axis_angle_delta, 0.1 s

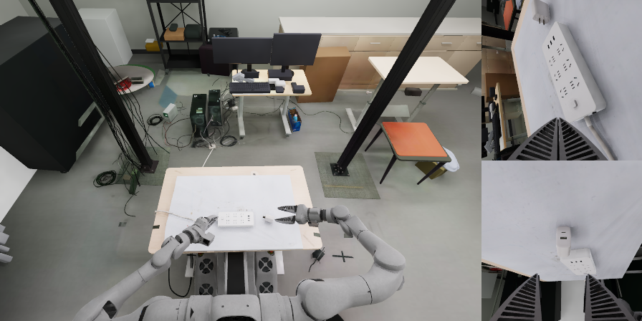R 483 -242 112, 28 79 -54, -94 33 0, 64. L 482 114 89, 68 -47 -57, -47 33 -82, 0. Camera -43 -5 1260, 62 -2 -78, -2 -100 1

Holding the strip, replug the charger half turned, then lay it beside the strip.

done
